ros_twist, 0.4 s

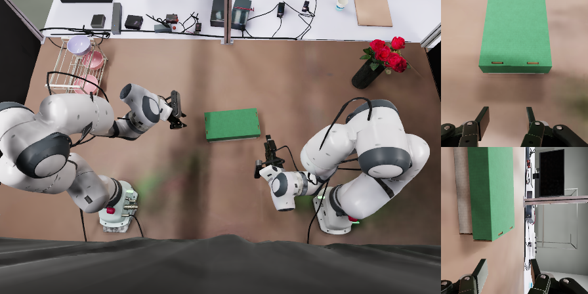R 269 -200 120, 96 15 -25, 24 3 97, 58. L 357 213 140, 7 -49 -87, -99 -13 0, 50. Camera -147 4 1219, 32 2 -95, 3 -100 -1

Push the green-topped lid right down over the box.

finished: true
